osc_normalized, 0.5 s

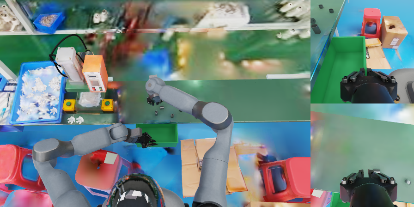R 614 -41 49, 15 2 -99, 14 -99 0, 14. L 402 -47 -62, 0 -67 -75, -100 0 0, 7. Camera 23 -49 1257, 44 1 -90, -1 -100 -1

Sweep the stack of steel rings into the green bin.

[-0.112, -0.010, -0.164, 0.001, 0.027, -0.008, 0.74, 0.001, -0.001, 0.002, 0.000, 0.000, 0.000, 1.00]
